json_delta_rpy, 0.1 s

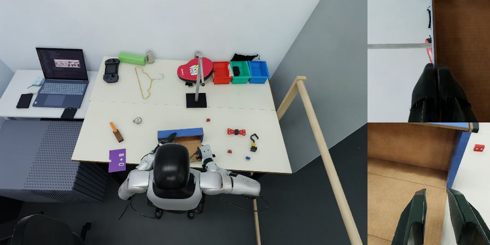R 240 -121 57, 87 31 -38, 35 -94 4, 22. L 290 20 100, 78 -63 -1, -2 0 -100, 2. Camera -186 -34 1072, 49 1 -87, 3 -100 1

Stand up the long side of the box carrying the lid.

{"right": {"position": {"x": -4.9, "y": 1.8, "z": -3.0}, "rotation": {"roll": -0.6, "pitch": 1.6, "yaw": 3.3}}, "left": {"position": {"x": 1.5, "y": 1.3, "z": 0.9}, "rotation": {"roll": -0.4, "pitch": -0.7, "yaw": 1.2}, "grip": 0.00}}
